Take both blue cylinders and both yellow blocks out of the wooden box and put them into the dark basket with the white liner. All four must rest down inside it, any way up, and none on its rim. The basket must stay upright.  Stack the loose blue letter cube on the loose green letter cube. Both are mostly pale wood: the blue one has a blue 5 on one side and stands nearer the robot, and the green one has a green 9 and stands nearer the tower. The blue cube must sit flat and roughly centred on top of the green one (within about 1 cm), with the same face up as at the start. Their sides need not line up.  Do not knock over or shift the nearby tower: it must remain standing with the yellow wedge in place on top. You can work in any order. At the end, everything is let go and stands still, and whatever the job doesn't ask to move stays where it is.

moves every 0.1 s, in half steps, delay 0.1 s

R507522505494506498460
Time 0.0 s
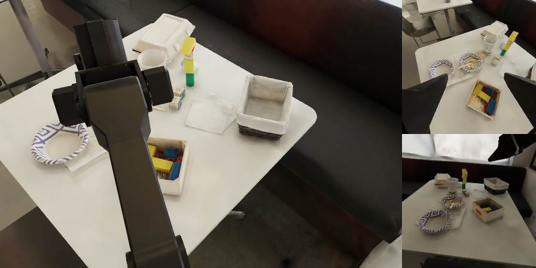C551 R457607365476561575595501530087

R511546508487512498460
R522580513476520495475
R527598517470524494500
R532616520467528491509
R534620522465530490500
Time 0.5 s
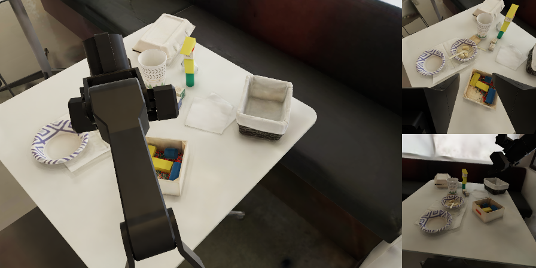C551 R462624368488574566599501517047

R535620523464530492500
R535618523464530492500
R536610525464530492500
R538598529469528492500
R532572530477520494500
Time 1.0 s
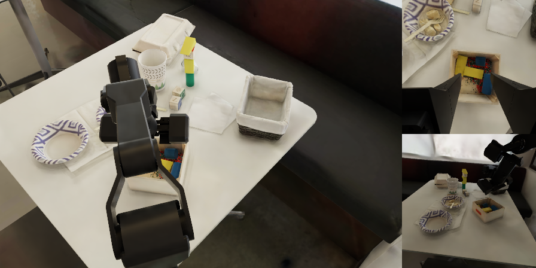C551 R471653373509591540599495491044

R528554527482516494500
R516526516490508497500
R505508506
hold
hold
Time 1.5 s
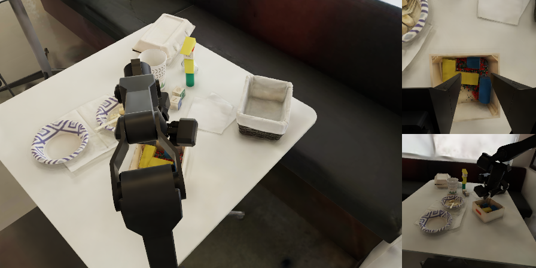C551 R475663377514595529598490482044

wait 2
R504524508
R508550516
R512568521
R511572523501500498500
R509558519
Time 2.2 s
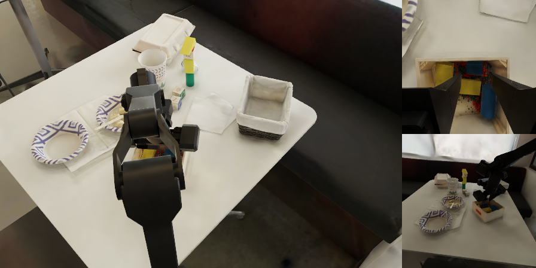C551 R477673380514595529598490483044

R506542512
R504520505500500500460
R502508501500500500460
R500500500500500500470
R500500500500500500478
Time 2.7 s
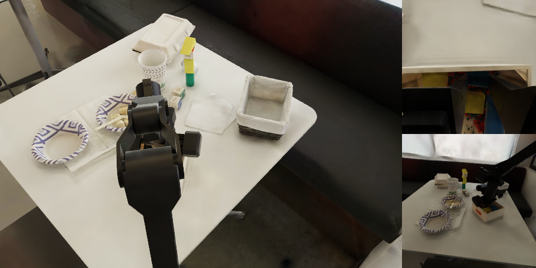C551 R478680382515594529598490483023

R500500500500500500478
R500500500500500500478
R497476493
R493454485
R489424477
R486410471
R514412483503502500490
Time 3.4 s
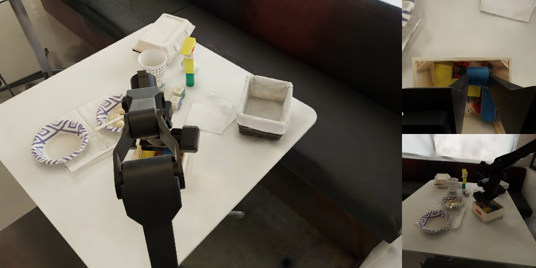C551 R476670379515595529598490483023

R546422501507504500490
R587450523510506503490
R607472536512506504490
R621484544512506504490
R618482545513504502490
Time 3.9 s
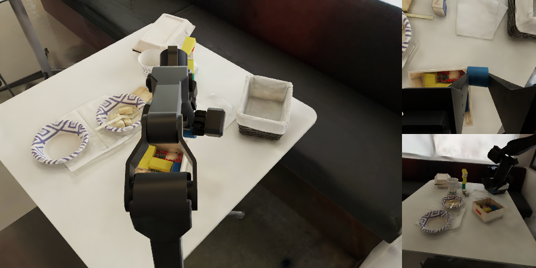C551 R494656383514593535597493478023

R616484543513504502490
R617484546515506503490
R614486544512506504490
R609488540512506504490
R586494531509504501490
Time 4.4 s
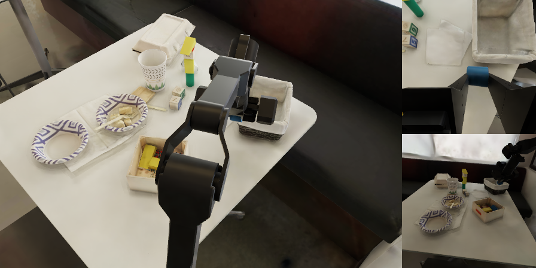C551 R523653393514588545596499473023

R564498524507502500490
R530498514
R508498506
hold
hold
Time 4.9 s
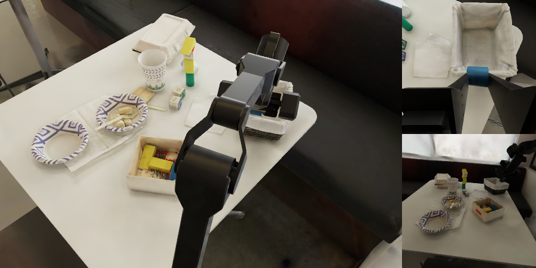C551 R534652397514587548596501472023

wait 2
R524508512496500502490
R548518526490502503490
R562536537485502504490
R563548542482502504490
R541562536484500506490
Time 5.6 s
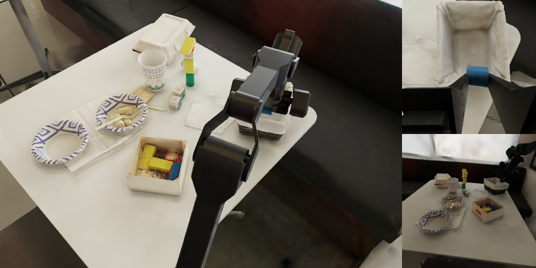C551 R543658403512590541596501470023

R521570529487500505490
R507562522490500503490
R504544515
R503520507500500500520
R502506504501500498520
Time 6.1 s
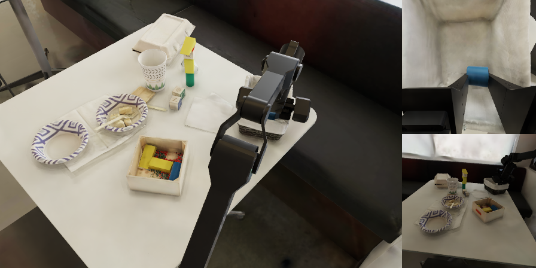C551 R547672408509594533596501471023

R500498500500502500518
hold
hold
hold
hold
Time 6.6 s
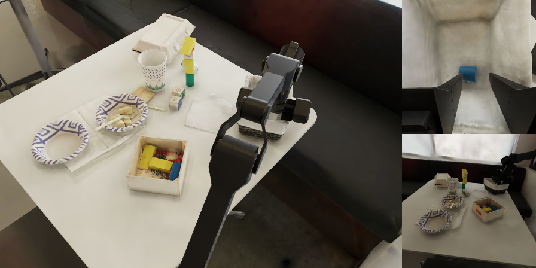C551 R547672408509594533595501470040

hold
R497478493503498500500
R494454484
R479432471501496498500
R466422458498494499500
R432448454495466497500
R406474453492442494500
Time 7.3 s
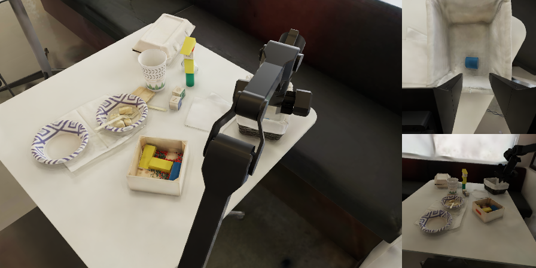C551 R542659402508594534597500475040

R386498453487430494500
R382502453487432494500
R382504453490432493500
R380504452490430493500
R382504453489432492500
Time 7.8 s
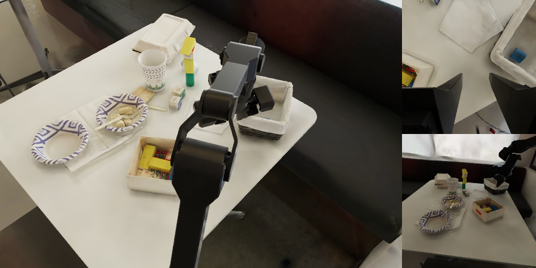C551 R514658391495596526594496533040

R379502453489432492500
R383506451487432494500
R386508453489430495500
R400516458490434493500
R409524465490440493500
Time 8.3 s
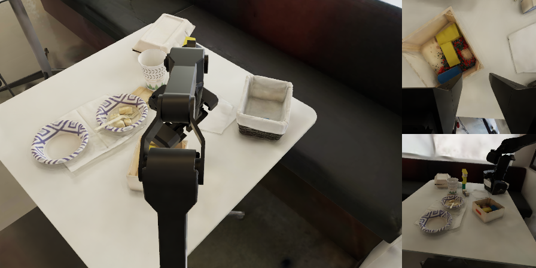C551 R484659379488599511558498581040

R432532474492454494500
R451536482495464497500
R477524491497482498500
R492508497
hold
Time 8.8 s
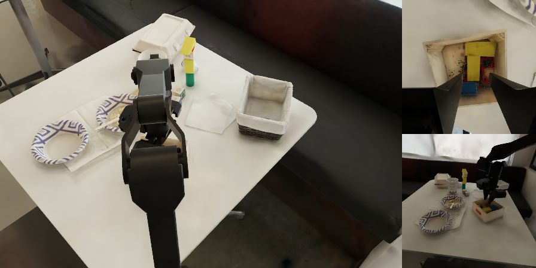C551 R470666374489599502529501596040

hold
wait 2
R497524500
R495544504
R493562503500500503500
R493564503
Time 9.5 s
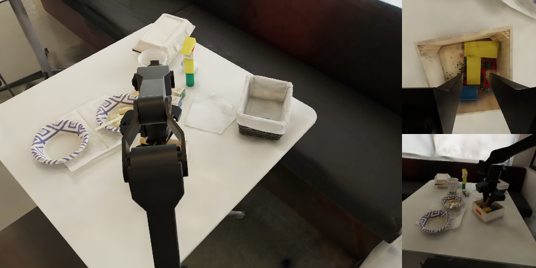C551 R470671374489599502529501596040

R493552503
R496540502
R497520500500500500460
R500508500500502500460
R500502500500500500474
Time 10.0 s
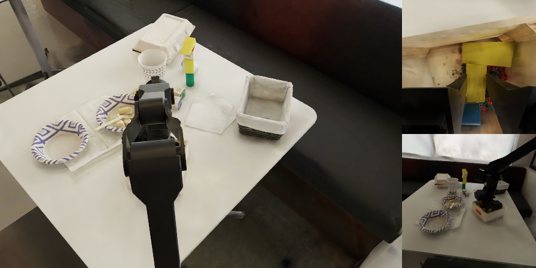C551 R469681375488599503530501596023

R500500500500500500481
R500500500500500500481
R500500500500500500481
R503474500
R506448499
R510416497
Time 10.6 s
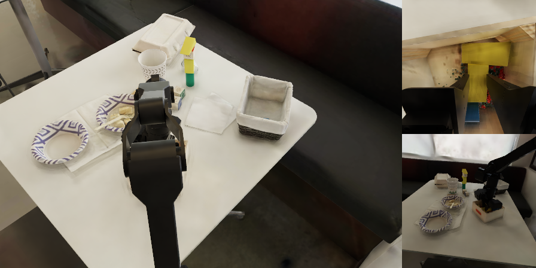C551 R469678375488599503530501595020

R513400492
R534412504505516503490
R557430516508534506490
R584460530513554509490
R597474539517564510490
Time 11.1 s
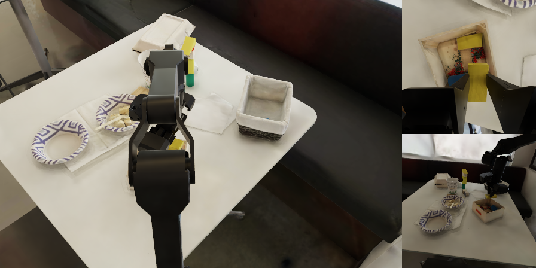C551 R478658377486599509544498590020

R605484542519570511490
R608484542518570513490
R606484541520570514490
R608484542520570514490
R603486541518570513490
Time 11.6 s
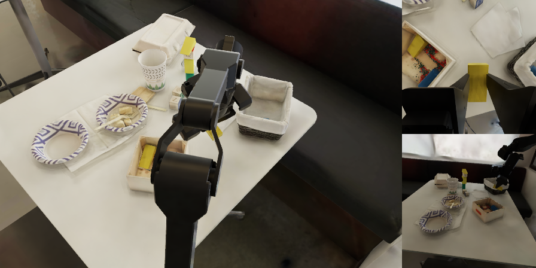C551 R505654387490594532588494547020

R599486541519570511490
R597488539519566511490
R600490539516562512490
R583494532513550509490
R564496524510540507490
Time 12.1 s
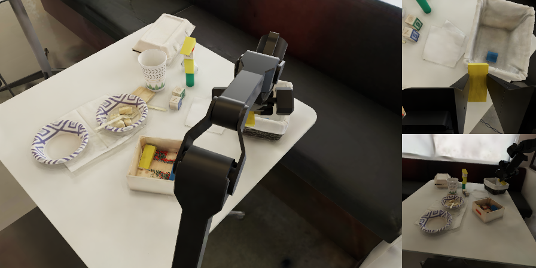C551 R530652396505588547600500491020

R532500513505520503490
R510500503502506501490
hold
hold
hold
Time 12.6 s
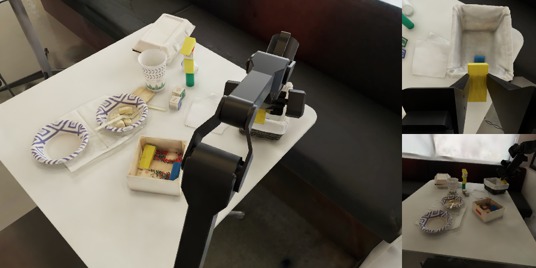C551 R537652398510587549597502478020

hold
R508502527503498500490
R515504555506496499490
R524508581507494497490
R527512593508494499490
R524536583506494499490
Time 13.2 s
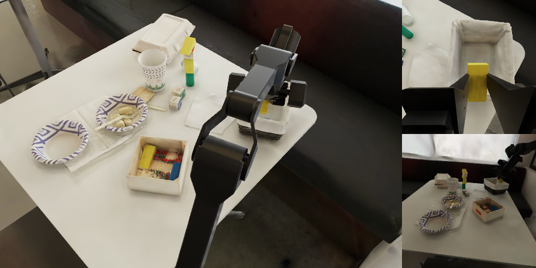C551 R540654410509585552598502481020

R519554570506494499490
R511570547503494500490
R506572533504494501490
R502560521
R501546516
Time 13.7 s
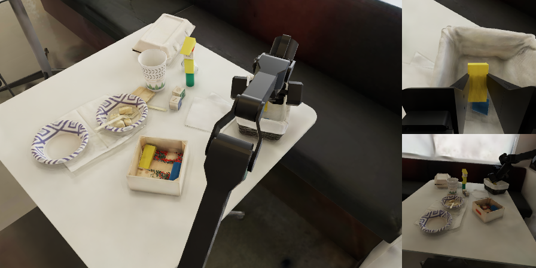C551 R543669424506583556599502485020

R501520508501500498520
R500506503501500498520
R501502498498500499518
hold
hold
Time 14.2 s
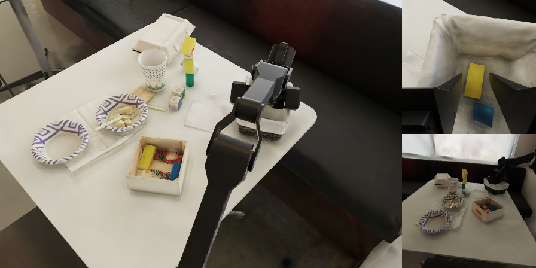C551 R543673425506583556599502486039

hold
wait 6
R497476490
R497454480
R491432464
R489422450
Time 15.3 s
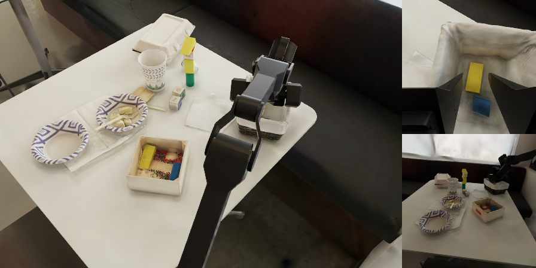C551 R543667422507583556599502486038

R485440418496502502500
R482460394488502504500
R457484391485502504513
R432494398483502503513
R401506425483504503506
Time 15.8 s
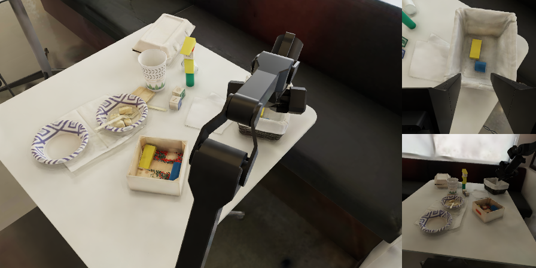C551 R536655400506587549599502485049

R389508446485504504500
R379508460486502502500
R380508462486502502500
R379510463486504502500
R379510463486504502500
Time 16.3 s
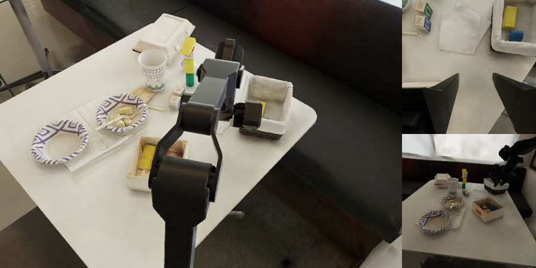C551 R507656388505593538598502482051

R379510463486504502500
R379510463486502502500
R386520468485502504500
R394528474484502501500
R424536483489504502500
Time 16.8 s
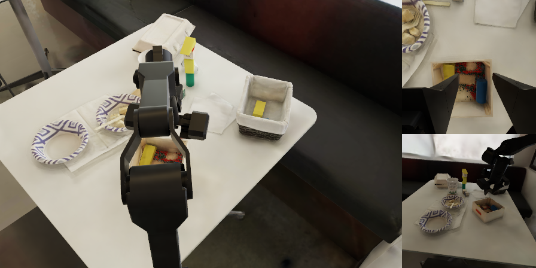C551 R477659379504597525598501480051

R449540493492504501500
R480526498
R493508500
hold
hold
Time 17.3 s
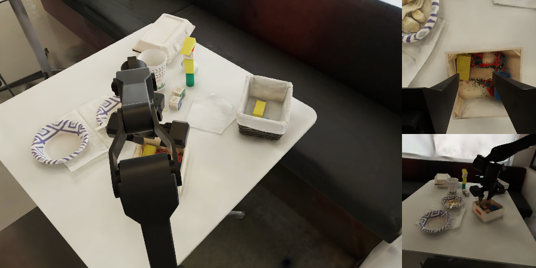C551 R468665378504598520598501478051

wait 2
R499518504
R501536508
R503544510
R503544510
R501538508
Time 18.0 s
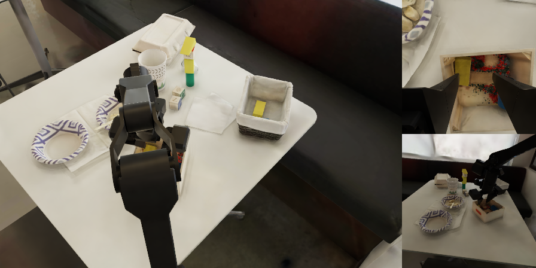C551 R469671379504598520598501478051

R500532507
R500516503
R500506500
hold
hold
